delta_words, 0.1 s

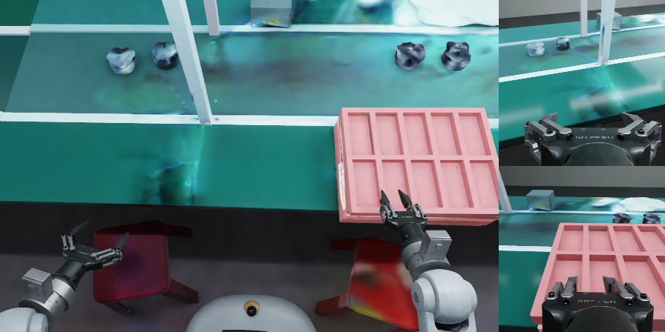R 340 850 261, 0 53 85, 100 0 -1, 41. L -361 843 177, 22 56 80, 96 2 -27, 102. Camera 1024, -2 93 37, 100 2 0

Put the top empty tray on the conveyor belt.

R left 1 down 2 away 12 cw 1 close 1
